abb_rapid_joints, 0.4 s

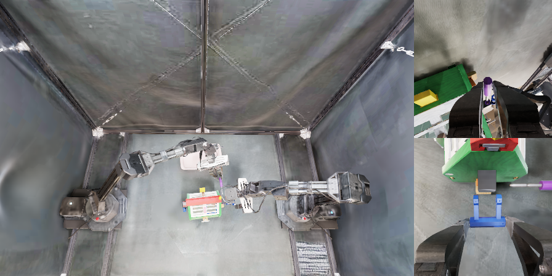R joints -8 -15 48 11 31 -24, 29 -146 94, -3 44 -90, 99 11 2, 45. L joints 28 40 -25 -38 70 -53, 132 -84 100, -46 -39 -80, 11 -92 38, 10. Camera -208 8 1243, 44 -2 -90, 0 -100 3
T_ROB_R: MoveAbsJ [-8.2,-15.2,48.0,11.2,31.2,-23.8], vmax, fine, tool0;
T_ROB_R: g_MoveTo 44.7;
T_ROB_L: MoveAbsJ [27.8,39.5,-24.9,-37.8,69.5,-53.1], vmax, fine, tool0;
T_ROB_L: g_MoveTo 9.9;

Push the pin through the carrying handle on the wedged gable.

T_ROB_R: MoveAbsJ [-7.9,-13.5,46.3,10.9,31.5,-23.1], vmax, fine, tool0;
T_ROB_R: g_MoveTo 0.0;
T_ROB_L: g_MoveTo 0.0;
